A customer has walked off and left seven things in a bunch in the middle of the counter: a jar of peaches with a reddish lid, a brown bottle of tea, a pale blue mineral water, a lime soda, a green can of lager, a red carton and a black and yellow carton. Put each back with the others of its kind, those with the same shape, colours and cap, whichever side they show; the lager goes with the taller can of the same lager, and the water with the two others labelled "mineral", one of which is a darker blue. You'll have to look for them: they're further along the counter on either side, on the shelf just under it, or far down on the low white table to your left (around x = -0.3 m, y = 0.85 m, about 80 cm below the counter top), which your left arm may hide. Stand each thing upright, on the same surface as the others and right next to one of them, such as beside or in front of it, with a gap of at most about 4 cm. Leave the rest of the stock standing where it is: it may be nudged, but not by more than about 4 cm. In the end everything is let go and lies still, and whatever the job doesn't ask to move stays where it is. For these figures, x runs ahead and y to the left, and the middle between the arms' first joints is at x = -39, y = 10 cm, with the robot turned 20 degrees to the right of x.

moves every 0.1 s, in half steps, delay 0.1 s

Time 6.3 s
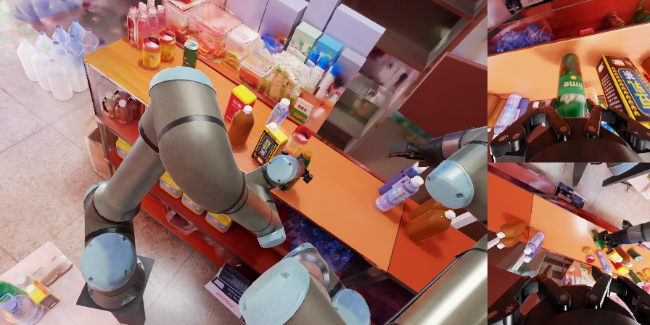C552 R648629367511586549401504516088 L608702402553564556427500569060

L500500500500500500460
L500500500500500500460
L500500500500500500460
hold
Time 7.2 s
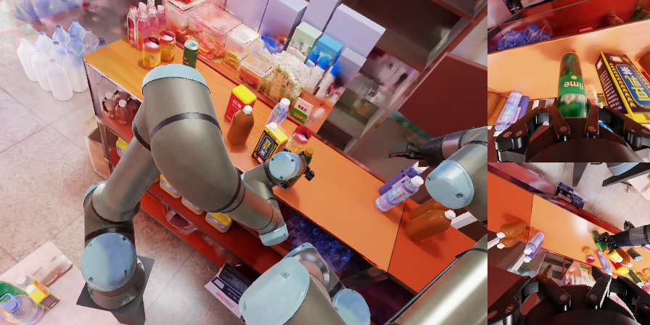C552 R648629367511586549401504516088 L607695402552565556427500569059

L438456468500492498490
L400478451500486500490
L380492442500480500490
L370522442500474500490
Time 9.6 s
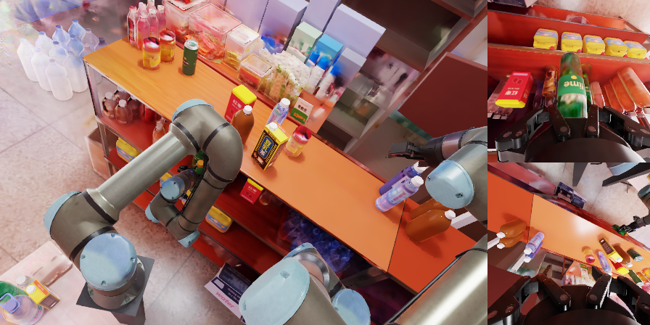C552 R648629367511586549401504516088 L520783433535565568411500546059

L493542565500510500490
L506530548500506500490
L510522541
L508512519
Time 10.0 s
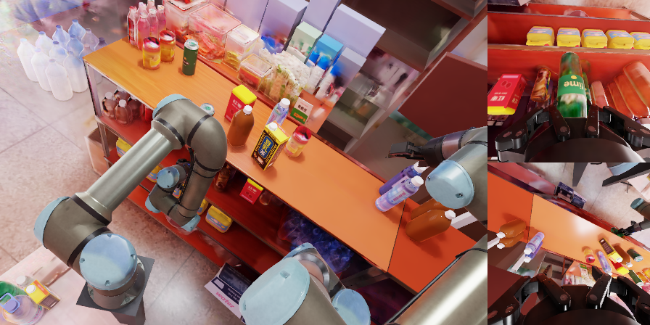C552 R648629367511586549401504516088 L520789443539565566414500550059

L502506508
hold
hold
hold
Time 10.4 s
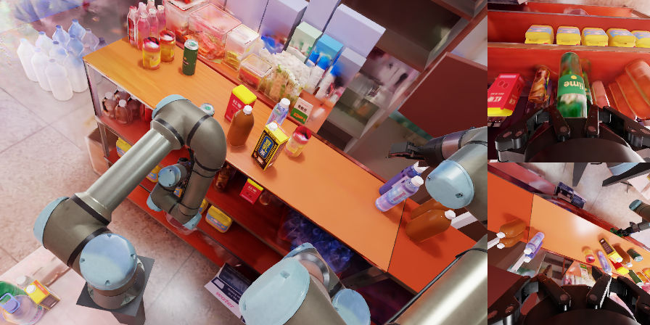C552 R648629367511586549401504516088 L521790444538565566414500550059

L509504513
L515508525
L524514536
L524516536
L520518531
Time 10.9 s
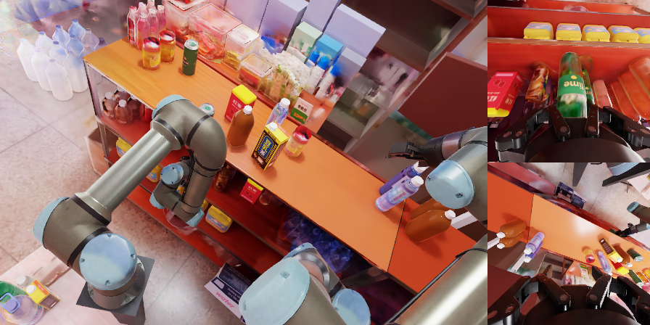C552 R648629367511586549401504516088 L524792449539564566414500550059

L515518525
L509518516
L509516513
L505516505
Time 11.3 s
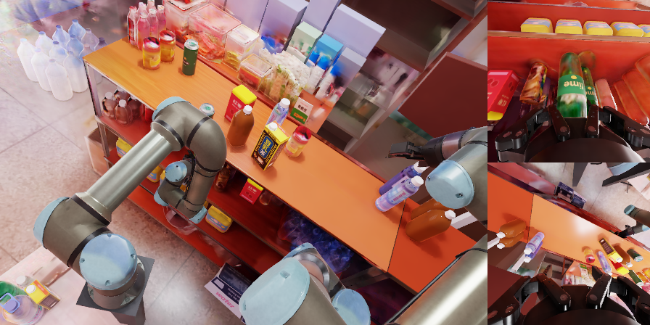C552 R648629367511586549401504516088 L526795453539564566414500550059

L503514504
L500510500500502500528
L500504502500502500528
L500502500500500500528
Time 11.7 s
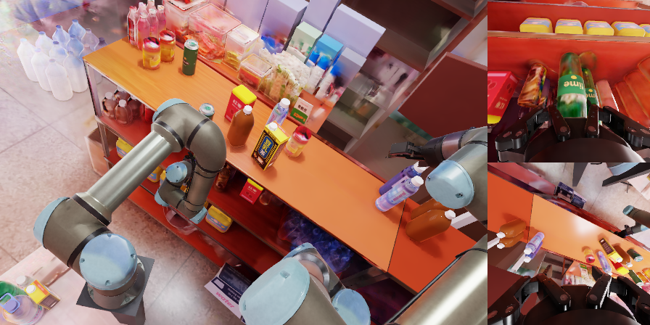C552 R648629367511586549401504516088 L526796454539564566414500551066

L500502500500500500522
L500502500500500500509
hold
hold
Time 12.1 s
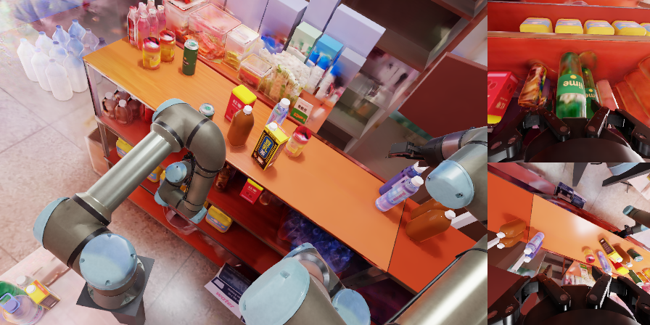C552 R648629367511586549401504516088 L527796454539564566414500551087

hold
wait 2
R489506508500500500475 L496496489
R477512519500500500475 L489492478
R453526538500498500476 L478482462
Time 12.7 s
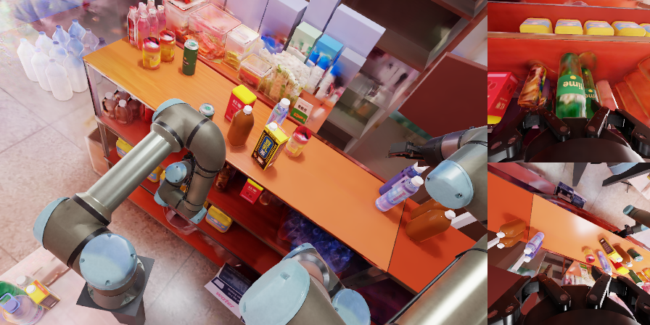C552 R646629368511586549401504516071 L525796452539565566414500551087

R439534551500498500492 L472474455
R416544568500494502500 L463466436
R406550578498490502500 L456462423
R393554585498486502500 L453460420
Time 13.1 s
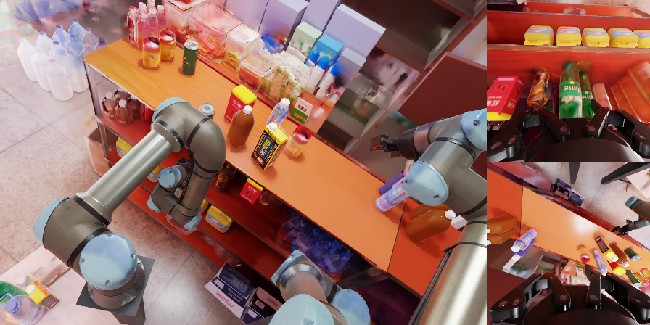C552 R632636379509586550401503513063 L519792441539565566414500551087

R391554587498484500500 L456462425
R389552586500482500500 L466468444
R391552587500480502500 L475476458
R391554585500480502500 L490486480
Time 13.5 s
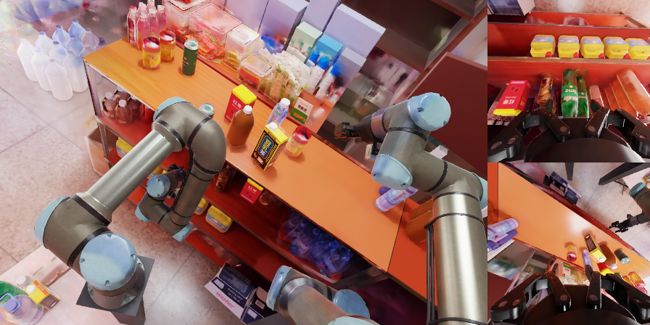C552 R612645395503586550400503501063 L512786429539565566414500551087

R391554585498480502500 L496492493
R389550586500480500500
R391548587500478500500
R391550587500478500500
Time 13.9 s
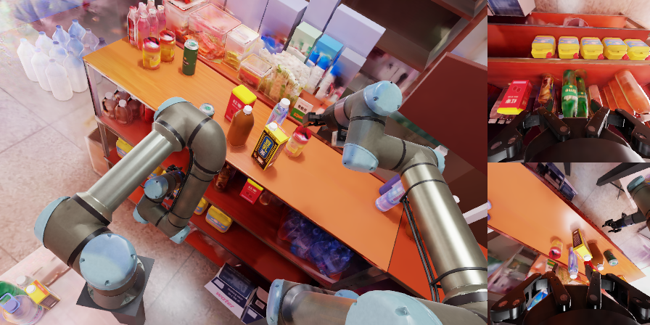C552 R593655411496586550401502489063 L512786428539564566414500551087

R391550587498480502500
R389552588498480502500
R391552587500480502500
R395554584500480500500
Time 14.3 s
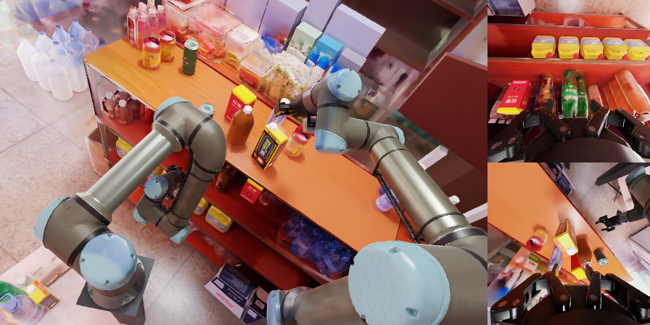C552 R573664426489587549403501476063 L512785428539564566414500551087

R398554582500480502500
R418552570498484500500
R435552560498488502500
R460546543500494500500
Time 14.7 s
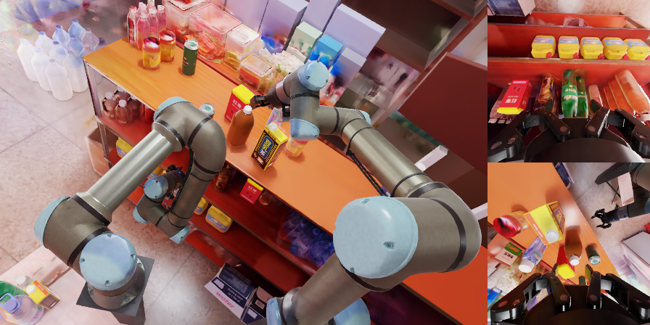C552 R558673439483587547406500466063 L512785428539564566414500551087

R474542532
R489524515
R495510507
hold
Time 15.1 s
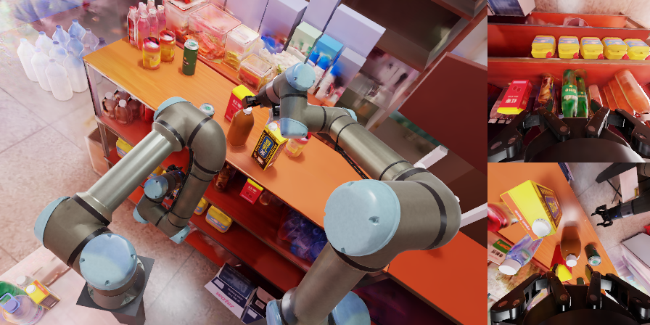C552 R554678443482587547406500465063 L512785428539564566414500551087

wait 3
R497510507
R494522511
R491532518
R491536518
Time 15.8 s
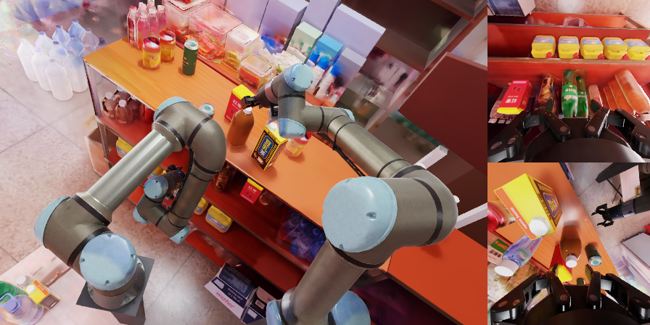C552 R553681445482587547406500465063 L512785428539564566414500551087

R493534518
R495530515
R495522513500500500460
R496518511500500500460
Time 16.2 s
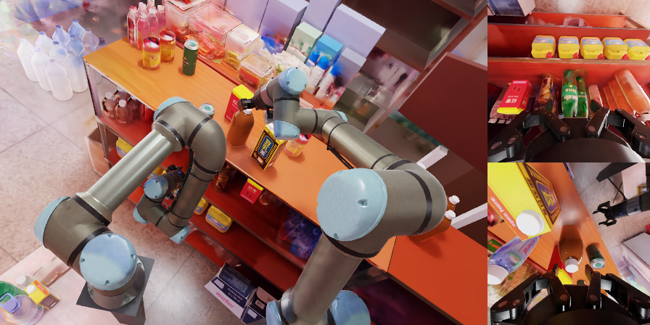C552 R552687448482587547406500465062 L512785428539564566414500551087

R497508507500500500460
R500500502500500500460
R500496500500500500470
R500498500500500500471
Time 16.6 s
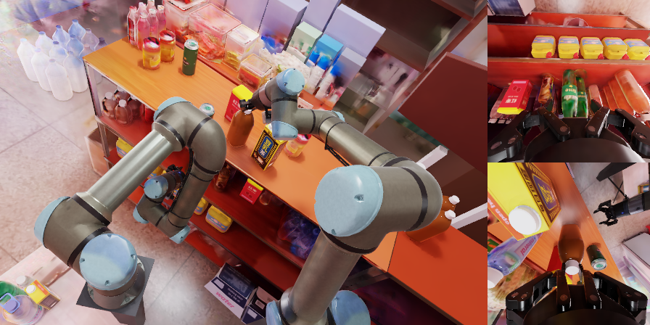C552 R552688449483587547406500465030 L512785428539564566414500551087

R500498500500500500471
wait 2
R500482500
R500468500
R497450495
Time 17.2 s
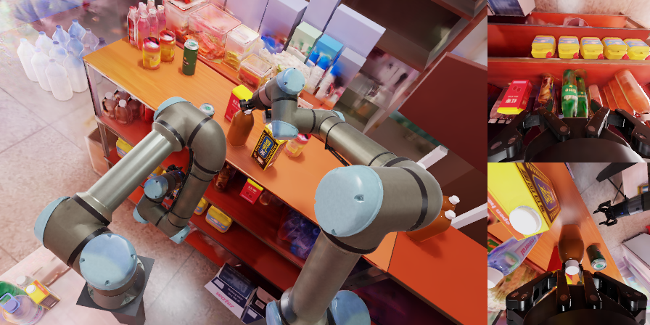C552 R552687449483587546406500465030 L512785428539564566414500551087

R496440491
R488442460
R483446436502502500490
R482462391500504500490
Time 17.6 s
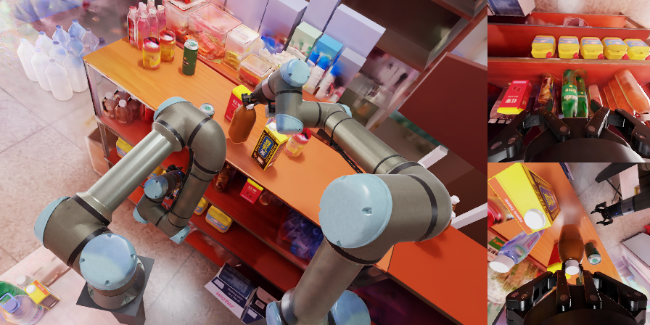C552 R550677443483587546406500465030 L512785428539564566414500551087

R490470369500506500490
R516482356
R536484362502504500490
R573488375
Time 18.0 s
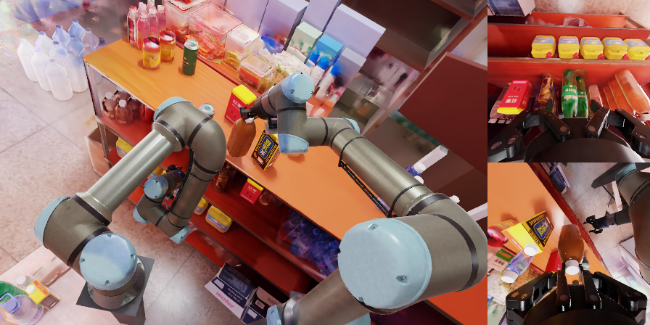C552 R552674418484587546405500467030 L512785428539564566414500551087

R590488382502504502490
R616490397
R619492403
R632494416
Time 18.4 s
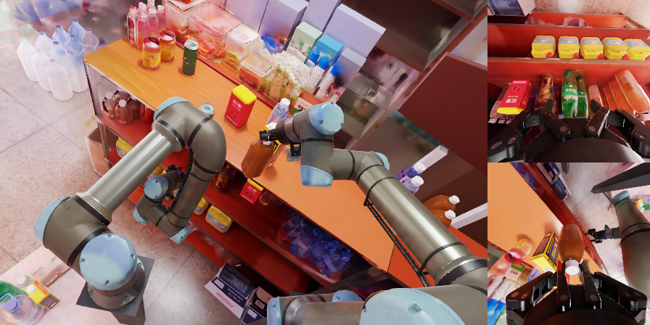C552 R570672398484587547405500469030 L512785428539564566414500551087

R633494420
R638496427
R639496429
R642496435
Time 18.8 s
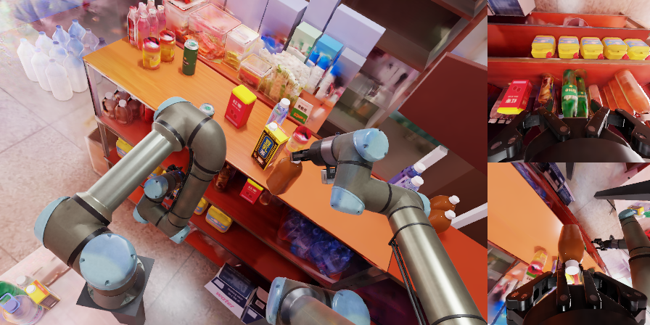C552 R595672384484587547405500469030 L512785428539564566414500551087

R643496439
R643496443
R645496442
R646496444
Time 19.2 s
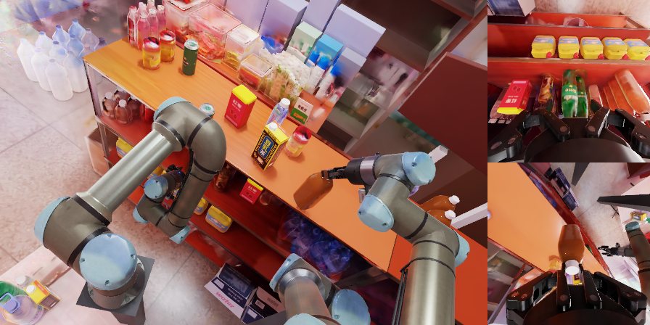C552 R621671373484587547405499469030 L512785428539564566414500551087

R646494446
R647496450
R647496450
R649498450
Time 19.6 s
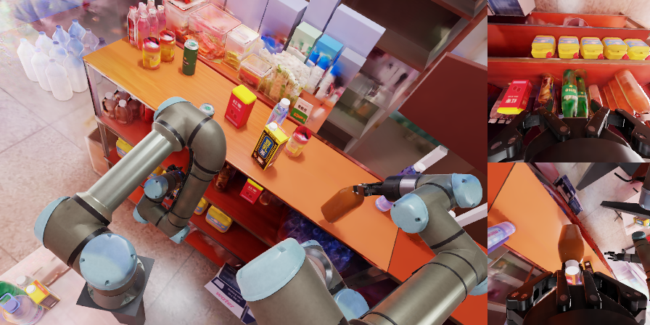C552 R647671364484587547405500469030 L512785428539564566414500551087

R649498450
R649498452
R650498454
R649500452
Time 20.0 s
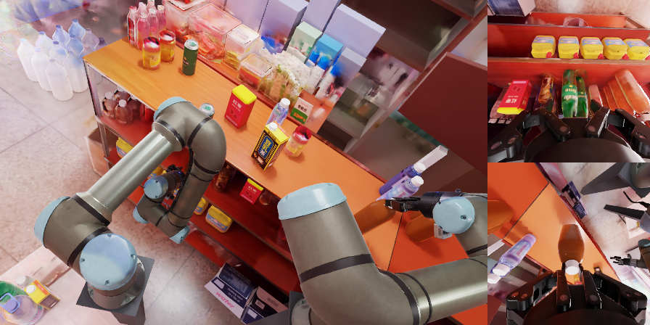C552 R674670355484587547405500469030 L512785428539564566414500551087

R649500452500498500490
R649502452
R650502454
R650506454
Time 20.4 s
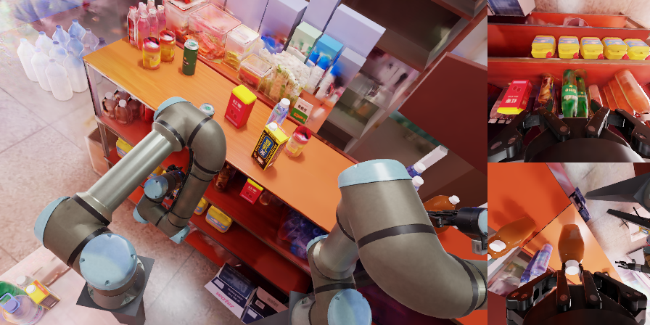C552 R701671346484587547405500468030 L512785428539564566414500551087

R648508456
R631514463
R616516468
R589522478
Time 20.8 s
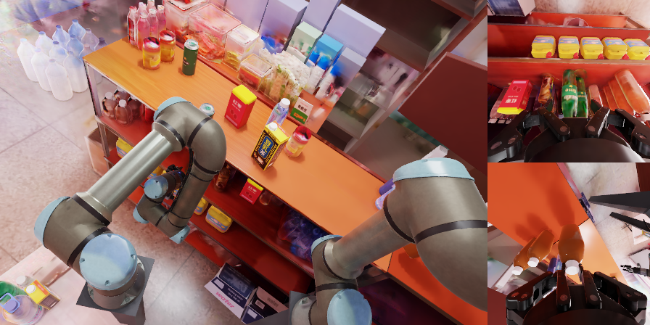C552 R725673339484587547405499468030 L512785428539564566414500551087

R574524483
R546528495
R533530500
R515520503
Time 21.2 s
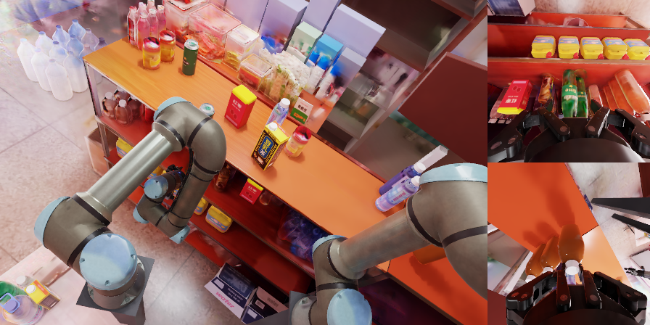C552 R735677337484587547405500468030 L512785428539564566414500551087

R507510503
hold
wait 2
R504514509
R507526517
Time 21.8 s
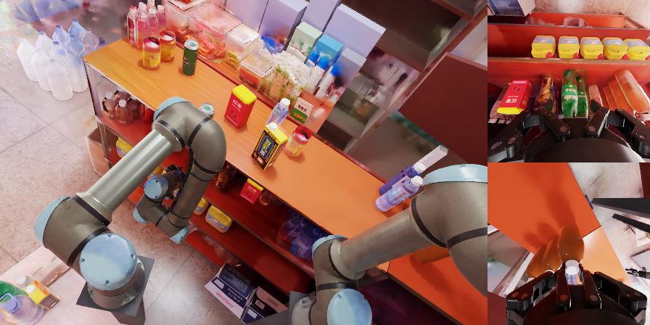C552 R736679338484587547405500468030 L512785428539564566414500551087

R508536519
R505536513
R502530508
R501526506
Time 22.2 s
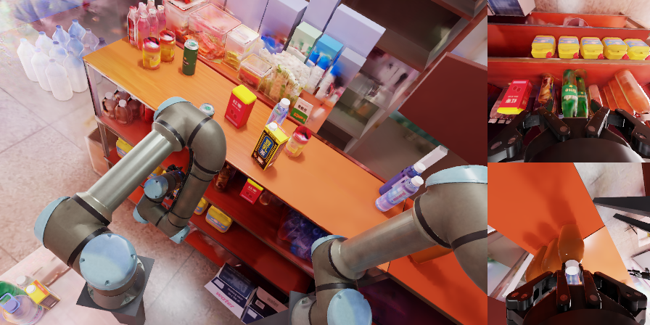C552 R738685341484587547405500468030 L512785428539564566414500551087

R500520502
R500518500
R498510500500500500527
R500506500500500500527
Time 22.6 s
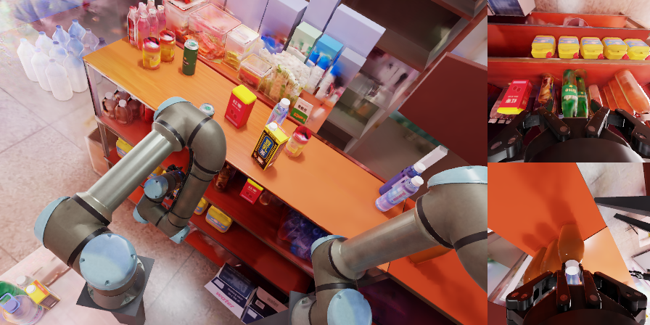C552 R738688341484587547405500468030 L512785428539564566414500551087

R500502500500500500527
R498502500500500500519
R498502500500500500507
hold
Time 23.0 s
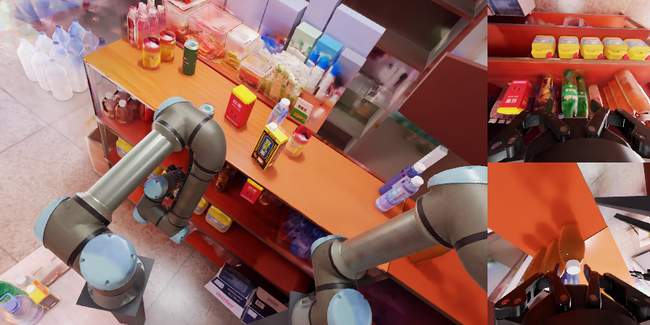C552 R738688341484587547405500468057 L512785428539564566414500551087

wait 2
R501488496 L500486502
R502474491 L501470506
R504450489 L498438511
R504438489 L496420513498498500500
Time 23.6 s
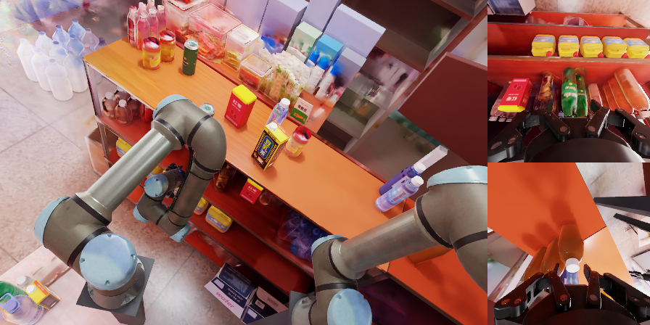C552 R738685340484587547405499468057 L512781429539564566414500551087

R504420491 L492388512495498503500
R505414493 L491374508493496504500
R503424495 L487358505491496506500
R503442495 L489358504491494506500
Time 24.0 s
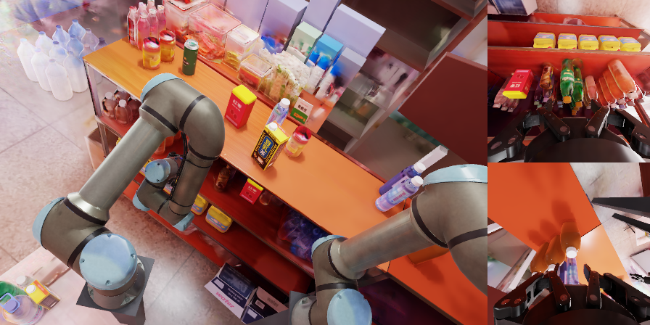C552 R738670339484587547405500468057 L510759431537568564413500549087

R502470498 L490354510489492506500
R504484497 L493356516489490506500
L499358525489488504500
L504360530489486504500
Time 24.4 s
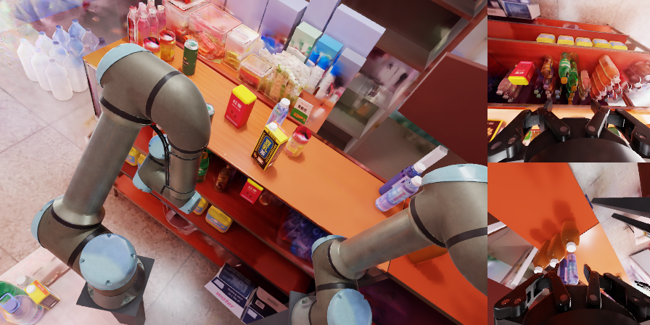C552 R738667339484587547405500468057 L508733434530573561410500544087

L510360541489484504500
L513362544487484507500
L513378546489484504500
L515394544489486504500
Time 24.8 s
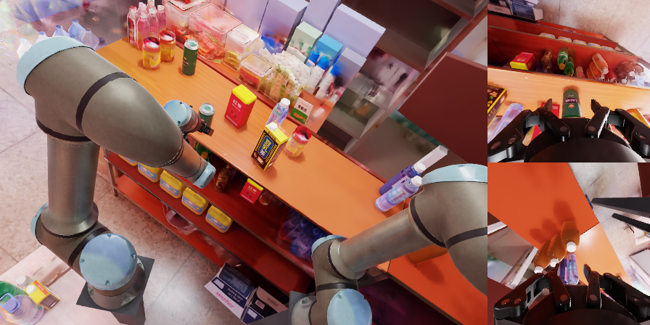C552 R738666339484587547405500468057 L510708441521579558406500535087

L514430540492488502500
L514452538493492504500
L511490533496494501500
L508508531
